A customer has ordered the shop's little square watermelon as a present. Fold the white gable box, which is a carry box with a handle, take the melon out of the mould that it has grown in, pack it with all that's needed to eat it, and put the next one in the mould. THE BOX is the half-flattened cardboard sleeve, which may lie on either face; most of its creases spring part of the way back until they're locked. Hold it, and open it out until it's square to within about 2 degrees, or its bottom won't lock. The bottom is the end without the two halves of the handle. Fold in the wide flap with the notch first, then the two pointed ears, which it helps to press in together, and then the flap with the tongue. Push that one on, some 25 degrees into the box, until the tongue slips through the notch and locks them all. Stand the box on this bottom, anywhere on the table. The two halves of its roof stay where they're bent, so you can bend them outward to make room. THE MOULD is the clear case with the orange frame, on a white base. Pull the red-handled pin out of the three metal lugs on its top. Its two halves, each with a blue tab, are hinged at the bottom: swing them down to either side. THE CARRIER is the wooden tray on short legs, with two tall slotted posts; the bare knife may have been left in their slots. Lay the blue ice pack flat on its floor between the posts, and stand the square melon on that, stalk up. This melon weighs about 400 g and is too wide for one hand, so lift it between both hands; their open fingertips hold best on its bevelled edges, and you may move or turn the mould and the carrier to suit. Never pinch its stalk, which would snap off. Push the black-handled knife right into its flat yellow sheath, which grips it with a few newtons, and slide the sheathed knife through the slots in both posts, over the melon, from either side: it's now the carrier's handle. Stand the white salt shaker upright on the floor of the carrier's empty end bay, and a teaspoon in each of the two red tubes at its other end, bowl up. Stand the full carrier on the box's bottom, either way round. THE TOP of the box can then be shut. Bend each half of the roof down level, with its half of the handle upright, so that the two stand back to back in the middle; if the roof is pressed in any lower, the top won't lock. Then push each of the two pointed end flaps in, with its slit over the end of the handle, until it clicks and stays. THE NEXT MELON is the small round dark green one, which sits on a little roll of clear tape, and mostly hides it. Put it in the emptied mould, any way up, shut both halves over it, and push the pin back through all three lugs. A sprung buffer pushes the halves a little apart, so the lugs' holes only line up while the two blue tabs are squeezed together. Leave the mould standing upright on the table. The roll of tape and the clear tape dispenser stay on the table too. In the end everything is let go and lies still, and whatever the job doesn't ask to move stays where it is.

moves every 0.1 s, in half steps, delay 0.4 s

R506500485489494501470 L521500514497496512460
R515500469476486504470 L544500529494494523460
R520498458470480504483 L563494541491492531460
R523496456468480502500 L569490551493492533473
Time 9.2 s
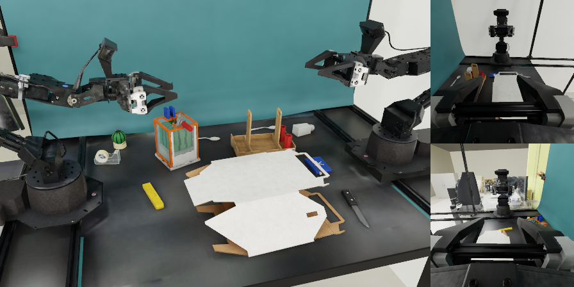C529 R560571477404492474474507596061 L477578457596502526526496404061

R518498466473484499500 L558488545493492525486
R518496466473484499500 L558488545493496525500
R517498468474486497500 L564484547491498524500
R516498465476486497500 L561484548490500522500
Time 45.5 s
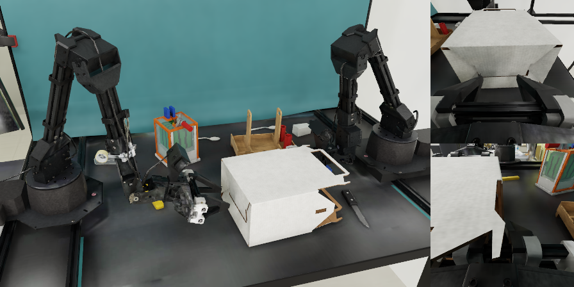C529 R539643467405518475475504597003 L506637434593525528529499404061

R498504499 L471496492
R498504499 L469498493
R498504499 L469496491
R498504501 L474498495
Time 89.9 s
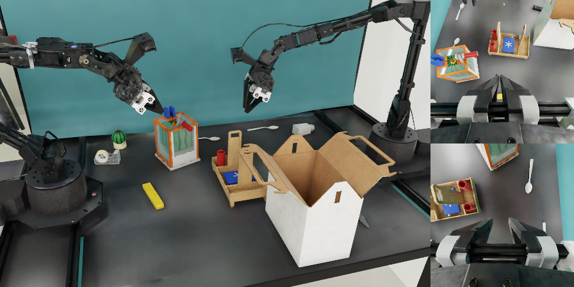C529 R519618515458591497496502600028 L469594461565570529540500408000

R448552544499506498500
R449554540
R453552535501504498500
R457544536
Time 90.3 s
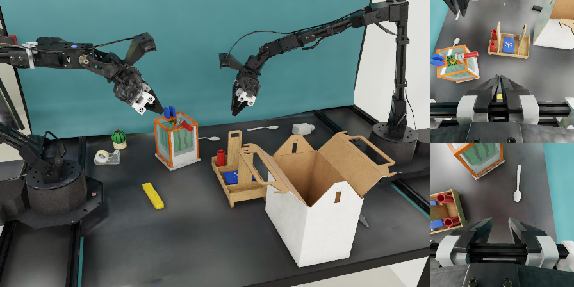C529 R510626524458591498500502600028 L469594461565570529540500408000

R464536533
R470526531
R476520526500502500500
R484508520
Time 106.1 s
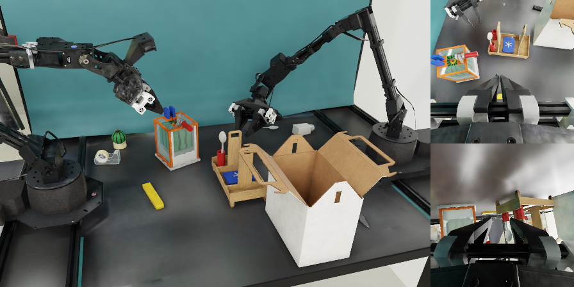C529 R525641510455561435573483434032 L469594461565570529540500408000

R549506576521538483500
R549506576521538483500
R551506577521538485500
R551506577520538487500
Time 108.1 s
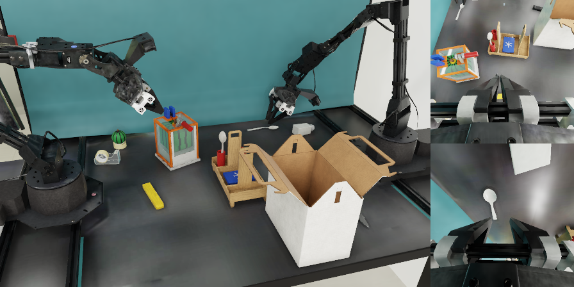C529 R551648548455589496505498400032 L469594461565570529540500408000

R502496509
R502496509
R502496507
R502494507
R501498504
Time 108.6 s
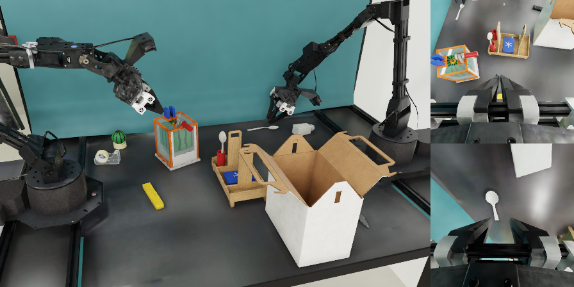C529 R551648548455589497505498400032 L469594461565570529540500408000

R499500502
hold
hold
R492514500
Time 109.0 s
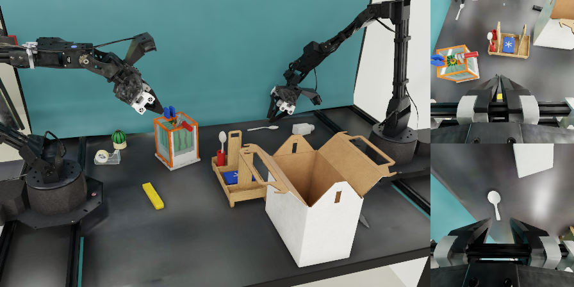C529 R551647549455589498504499400032 L469594461565570529540500408000

R485526500
R485526500
R484528498
R480528497
R483528495
R483522495
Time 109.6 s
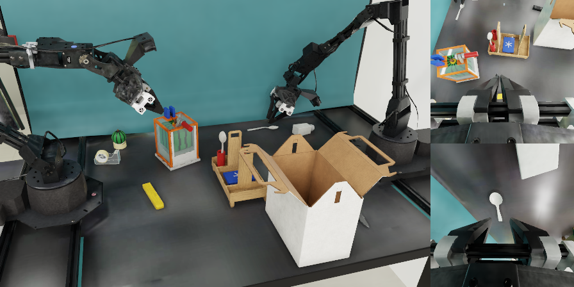C529 R551649550455589499502500400032 L469594461565570529540500408000

R487522494
R485522496
R487522496
R487522494
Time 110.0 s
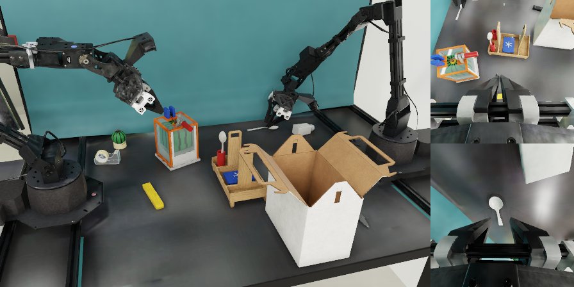C529 R549653550455589499502500400032 L469594461565570529540500408000

R489516495
R491512495
R491508495
R491508493
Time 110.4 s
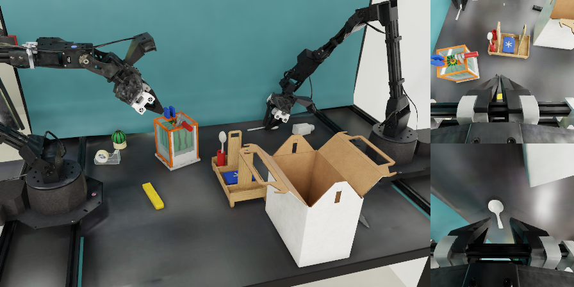C529 R548656550455589499502500400032 L469594461565570529540500408000

R493508494
R493506494500498500467
R495504495500498500467
R497504495500498500481
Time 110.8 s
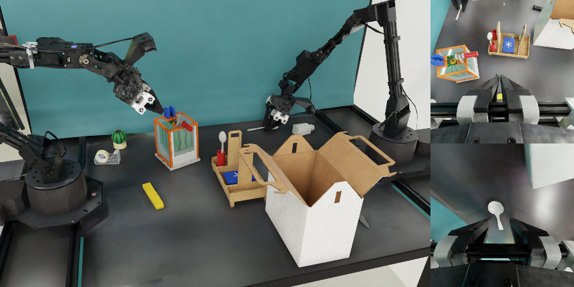C529 R547656550455589499501500400032 L469594461565570529540500408000

R501504498500498500495
R501504498500500500495
R501504498501500498495
hold
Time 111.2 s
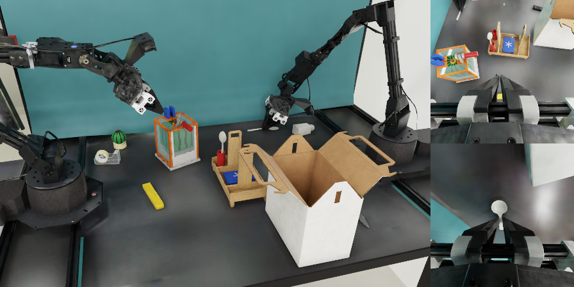C529 R547657550455589499502500400005 L469594461565570529540500408000

hold
R502504499
R502502499
R502502499
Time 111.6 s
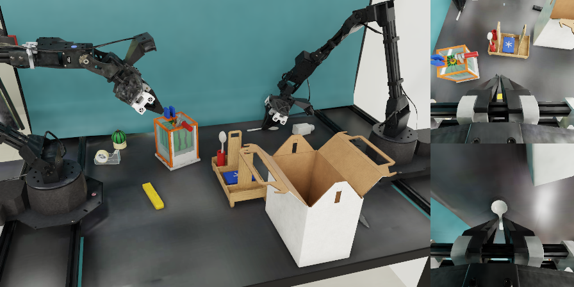C529 R546657550455589499503501400005 L469594461565570529540500408000

R503504497
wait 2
R502502499
R505478491500498500495
R505452483
R501434473512486503495
R494424471523476506495
R492434471529470508495
R491440473533466509495
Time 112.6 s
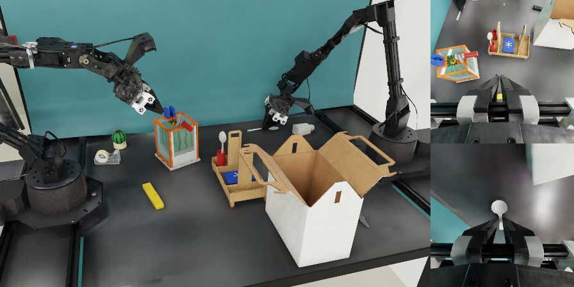C529 R547655549455589499503500400005 L469594461565570529540500408000

R492446475533466507495
R492448475533468507495
R491448473533468509495
R493448473533468509495
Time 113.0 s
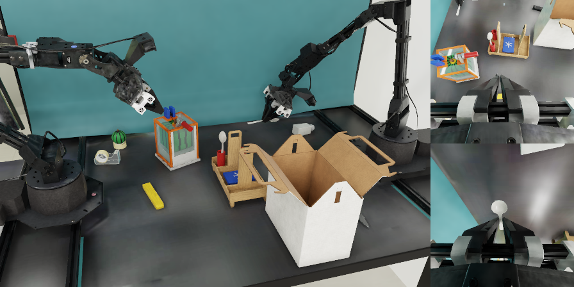C529 R546645545452588503517513402005 L469594461565570529540500408000

R492448475533468509495
R493448473533468509495
R491448474535468510495
R491448474535470510495
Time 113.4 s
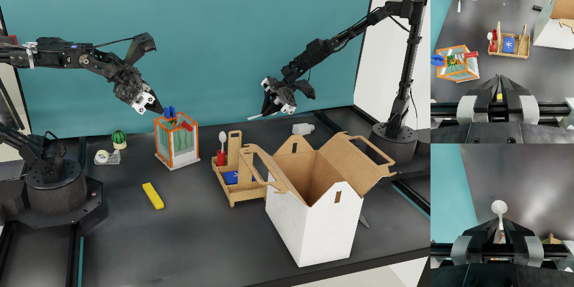C529 R544636540446584510538534414005 L469594461565570529540500408000

R491450473535468510495
R491456473535468508495
R491462473533468507495
R491466473534468505495
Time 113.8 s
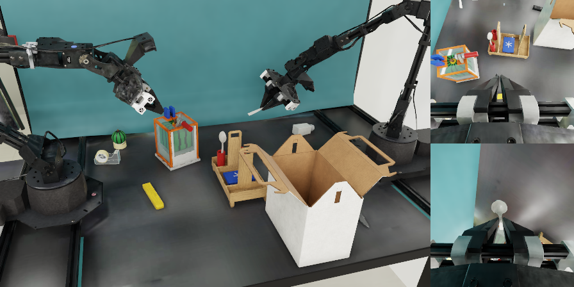C529 R542628536440579514551552431005 L469594461565570529540500408000

R491474473534468505495
R489476472536468506495
R490486470534468503495
R488486470535468502495
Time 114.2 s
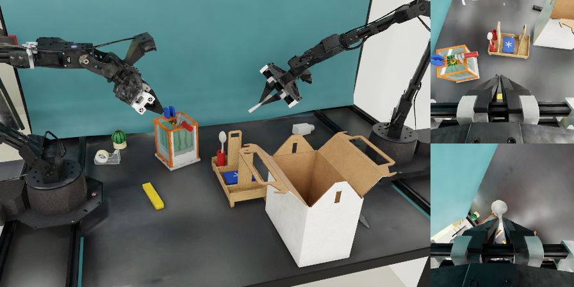C529 R540622532434573516560565454005 L469594461565570529540500408000

R490492470533468501495
R488494470535466502495
R489494472533468501495
R488494470533468501495
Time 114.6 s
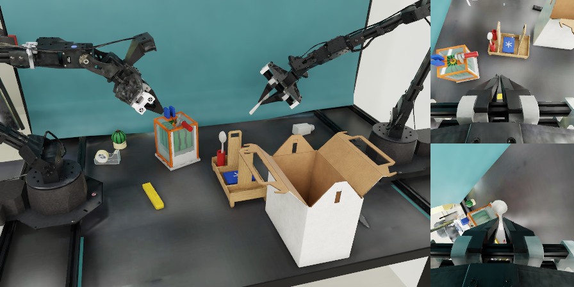C529 R537620527429569517566573480005 L469594461565570529540500408000

R490494470535468502495
R488494470534468503495
R488494470534468503495
R488494470534468503495
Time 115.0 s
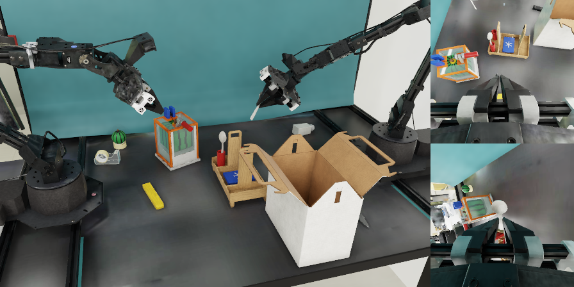C529 R535619522427566515567574506005 L469594461565570529540500408000

R488496470534468503495
R488498470536468504495
R488500468534468503495
R488502468534468503495
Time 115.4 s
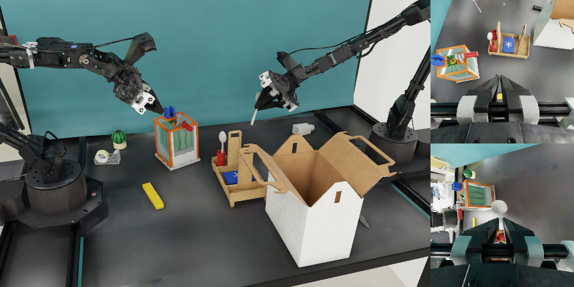C529 R532618516423562512562569537005 L469594461565570529540500408000

R486500467534468503495
R486502467536468504495
R486502467536468504495
R488502468534468505495
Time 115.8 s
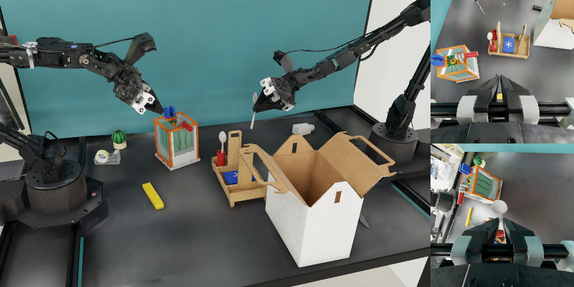C529 R529617511419558509551561561005 L469594461565570529540500408000

R488500468533470507495
R487500465533468507495
R487500465533470507495
R487502465533470507495
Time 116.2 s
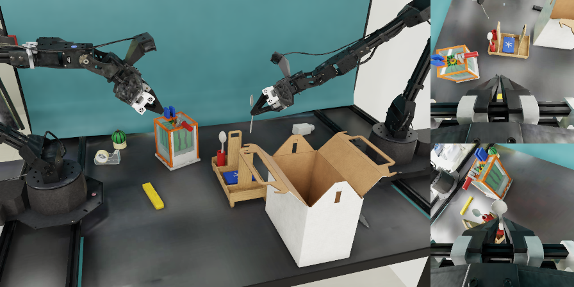C529 R526616504416555504535547581005 L469594461565570529540500408000

R487502465533470507495
R487502465533470509495
R487504465532470511495
R488506468530474511495
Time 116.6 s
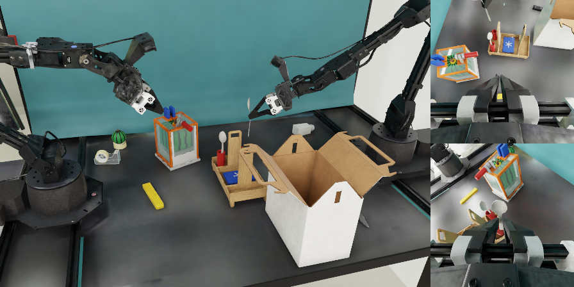C529 R524616499414551499518532593005 L469594461565570529540500408000

R492504477521482508495
R496510486512490503495
R499516496506496502495
R499518498
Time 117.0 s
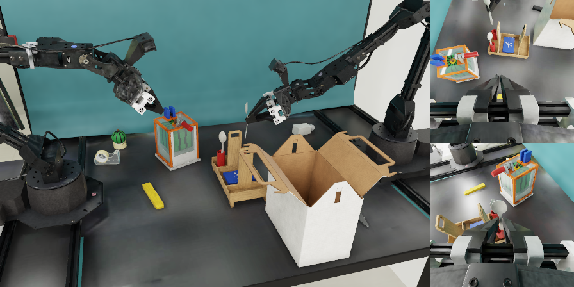C529 R521616492412547492497510599005 L469594461565570529540500408000

R499516496501498502495
R501516498
R501516498501498502495
R500512500
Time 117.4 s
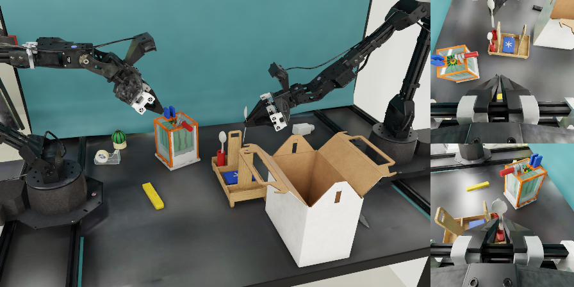C529 R520617490412546491492505600005 L469594461565570529540500408000

R502506501
R501504502
R501504502
hold
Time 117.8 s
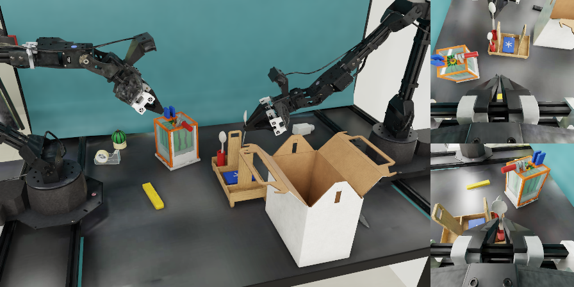C529 R520620489411545490491504599005 L469594461565570529540500408000

hold
hold
hold
hold
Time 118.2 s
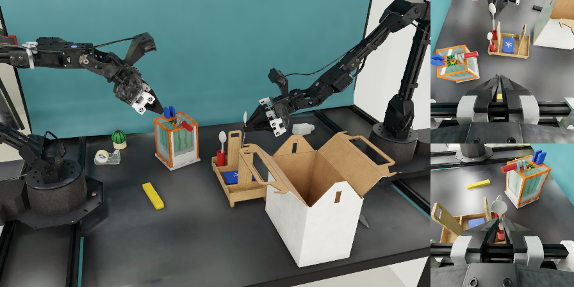C529 R520620489411545490490504599005 L469594461565570529540500408000

R498502501499500498495
R493502502495498496495
R493500502
R492496506
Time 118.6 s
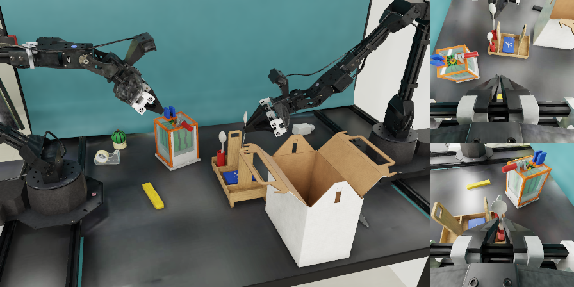C529 R520620489411545490490504599005 L469594461565570529540500408000

R493494504
R493494502
R495494505
R493494504
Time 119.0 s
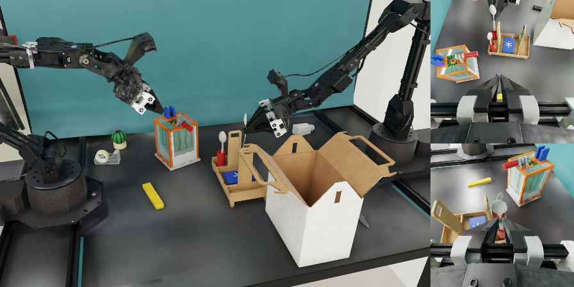C529 R520622489412547488489506599005 L469594461565570529540500408000

R495494505
R497498503
hold
hold
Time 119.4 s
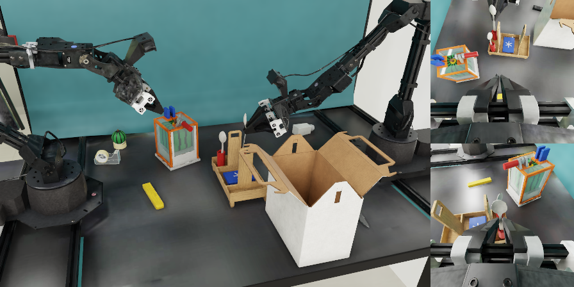C529 R520621489412546488489506599005 L469594461565570529540500408000

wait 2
R500508500500502500495 L499502512493488504540
R502518499 L497506524486478506540
R503530497 L498508537481468509538
R505538497502500499495 L498506545479464509517
R507548496 L500506546479462509505
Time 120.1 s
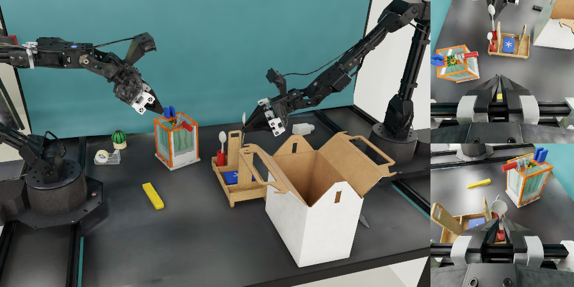C529 R519621489412546488490506599005 L469595461564571529541500409011

R510554494 L500506546477462508500
R510554493 L500506544479462509500
R510552493 L498508545479460509500
R510536493 L498506545479460507500
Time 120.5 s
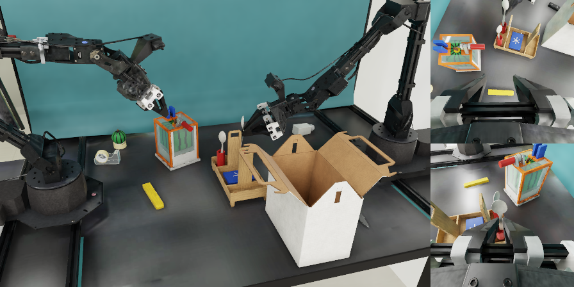C529 R518626490412546490492506599005 L468597467553579531559492420048

R508518492 L498504545479462507500
R510510493 L496504545480462505500
R510506493 L496502545480460505500
R508506494501498498529 L495504546482458505500
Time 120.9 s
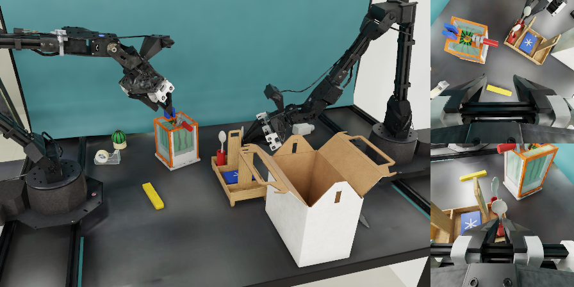C529 R519634490412546490492506599005 L467600474540586531577487438048

R510508493501498498529 L498504545482460505500
R524506494501498498520 L496502545482460505500
R538504496 L495502546482460505500
R557496504 L497502549484458504500
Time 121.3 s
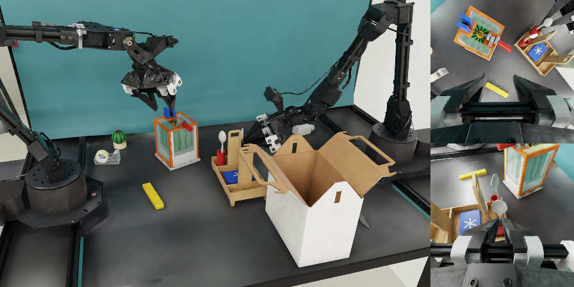C529 R519634490412546490492506599012 L466603481528592528590484460048

R571490507 L497502547484458504500
R562492509 L495502546484458504500
R551494510 L495500546486458504500
R526492510 L493502548486458504500
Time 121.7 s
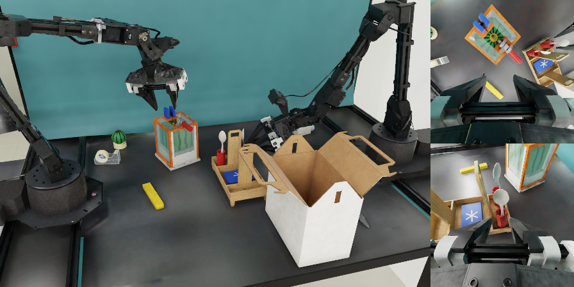C529 R524636490413548489491506599032 L466605487518595523597486482048

R512494508 L495502548486458504500
R504494507 L495500548487458503500
R502496507 L493500548487460503500
R500494506 L495494532493474502500
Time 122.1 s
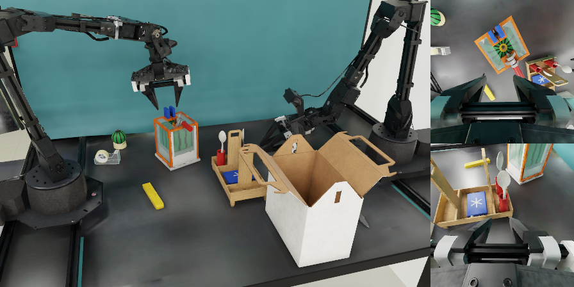C529 R534636490413548489490506599032 L465608495507598516599491512048

R500496506 L494492527496476501500
R501498504 L497492526496476501500
R501498504 L494492529496476501500
L493490525496480501500
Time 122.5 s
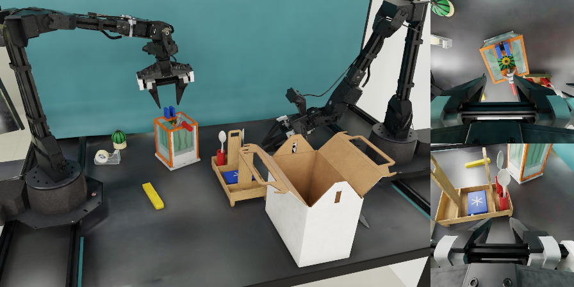C529 R535635490413547489491506599032 L464610502501600509594496534048

L494490521498482499500
L495490517498484499500
L495488519498484499500
L495488517498484499500
